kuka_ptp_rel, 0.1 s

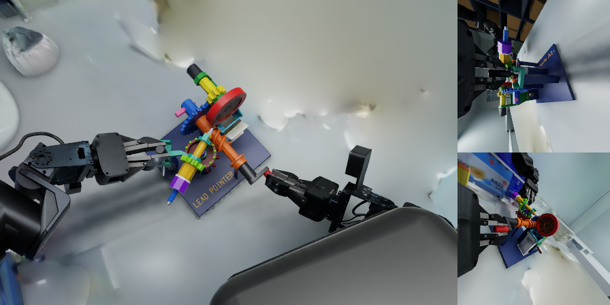R joints 39 -42 25 -121 -60 -4 1, 259 -98 140, 72 61 -34, 25 -68 -69, 16. L joints -51 59 -83 -97 -139 5 45, 383 103 200, -6 -86 -51, 100 -7 1, 17. Camera 164 42 907, 23 -9 -97, -36 -93 0

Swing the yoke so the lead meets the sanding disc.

R: PTP_REL {A1 0.25, A2 -0.35, A3 -0.15, A4 -0.99, A5 -0.14, A6 0.22, A7 -0.69}
R: GRIP(0.0)
L: GRIP(0.0)
